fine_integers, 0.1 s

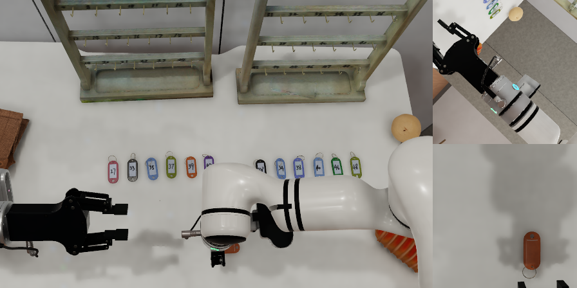R 254 -31 66, 0 0 -100, -100 -7 0, 35. L 254 107 308, 1 -100 -10, 71 -6 70, 35. Camera 151 3 866, 36 -5 -93, -2 -100 4
25420,-3145,6553,-22955,21425,-64,3549,25389,10744,30811,15689,6574,-5867,3541

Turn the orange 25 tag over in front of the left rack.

25466,-4476,4190,-22812,21611,-72,3596,25382,10743,30811,15688,6575,-5870,3576
